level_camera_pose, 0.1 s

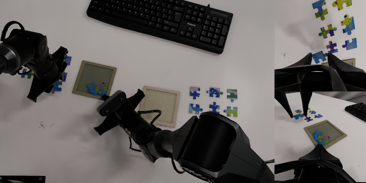R -96 838 266, -59 50 64, 74 0 68, 0. L -243 814 307, -2 100 -3, 45 4 89, 40. Camera 852, -1 94 33, 100 1 0
R476709317441550564574500568000 L439704327498600497545504589040

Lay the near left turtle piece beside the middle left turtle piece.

L428704326498600498548503587038
